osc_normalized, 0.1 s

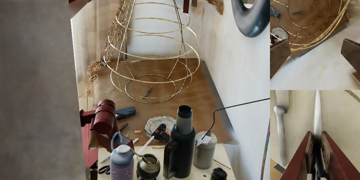R 414 -204 14, 2 18 -98, 99 -12 0, 11. L 378 385 404, -1 -2 -100, -3 100 -2, 74. Camera 1057 -1087 1084, -45 69 -57, 84 54 0

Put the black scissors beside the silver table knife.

[0.000, 0.000, 0.000, 0.000, 0.000, 0.000, 0.27, 0.000, 0.000, 0.000, 0.000, 0.000, 0.000, -1.00]
